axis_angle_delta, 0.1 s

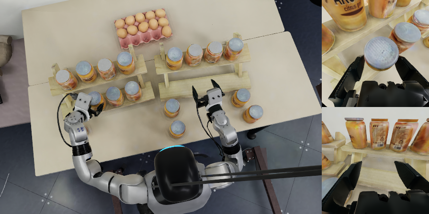R 345 -177 150, 96 18 -20, 18 -98 -1, 74. L 364 252 112, 64 -45 -62, -56 -83 3, 64. Camera 12 48 1270, 24 -4 -97, -17 -99 0

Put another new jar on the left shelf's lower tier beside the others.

right position: 0.0 0.0 0.0; gripper: 7.4
left position: 0.5 -0.3 -0.1; rotation: 0.61 -0.75 -0.26 1.2; gripper: 2.2
